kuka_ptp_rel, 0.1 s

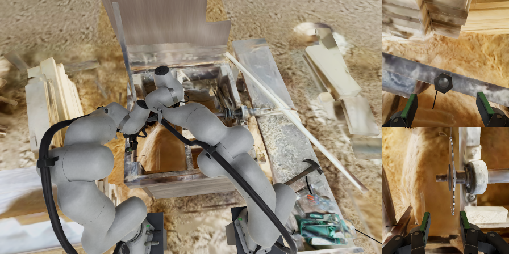R joints 49 42 -22 -74 15 115 26, 624 104 173, 4 0 -100, 4 -100 0, 50. L joints 36 16 -41 -132 42 121 -143, 456 357 90, -19 44 -88, 93 36 -2, 90. Camera -89 15 1230, 49 -3 -87, -7 -100 -1

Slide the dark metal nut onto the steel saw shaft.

R: GRIP(50.5)
L: PTP_REL {A1 -1.55, A2 1.53, A3 0.61, A4 0.88, A5 1.90, A6 -3.17, A7 -2.49}
L: GRIP(90.8)
